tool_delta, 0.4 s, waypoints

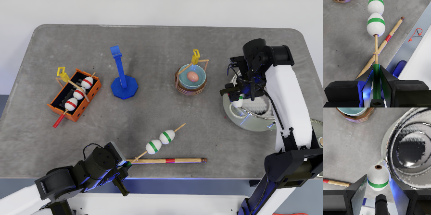R 268 659 370, -4 100 9, 98 2 21, 41. L -96 720 158, 50 79 37, 60 0 -80, 13. Camera 852, 2 89 45, 100 -2 0

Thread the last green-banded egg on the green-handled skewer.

R498494499500501491459 L500500500500500500487
